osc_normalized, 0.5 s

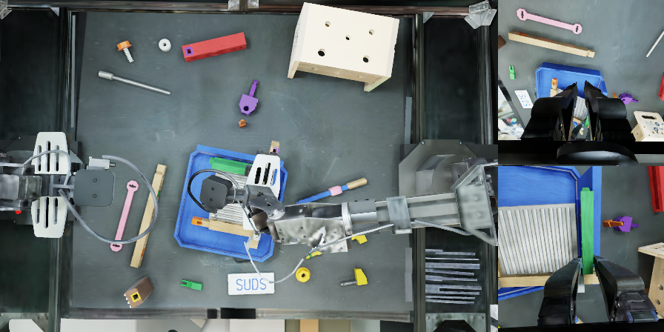R 19 -23 121, 39 20 -90, 91 -17 36, 14. L -5 252 249, 1 -25 -97, 100 0 1, 6. Camera -4 -1 859, 5 -2 -100, 1 -100 2

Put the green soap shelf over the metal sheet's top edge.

[-0.016, 0.003, -0.022, 0.000, 0.000, 0.000, 1.00, 0.000, 0.000, 0.000, 0.000, 0.000, 0.000, 0.82]
